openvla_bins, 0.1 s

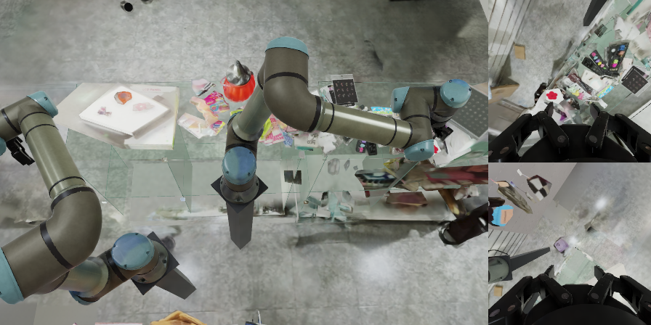R -715 -32 1225, 0 41 91, -61 -73 32, 88. L 641 -122 1316, 20 22 95, -60 -74 30, 81. Camera 1390, 0 -41 -91

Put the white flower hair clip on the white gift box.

128 128 128 128 128 128 255 140 136 137 127 130 133 236
